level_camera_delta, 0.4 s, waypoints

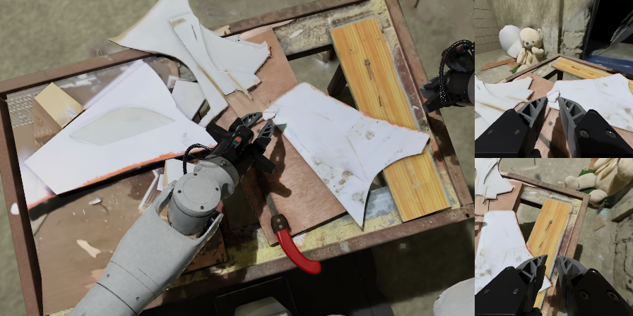R 371 954 341, -25 90 36, 83 1 56, 18. L 52 997 285, 51 47 72, 82 0 -57, 17. Camera 1100, 0 98 21, 100 0 0

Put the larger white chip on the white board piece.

R500500500500500500499 L548560528500509500483
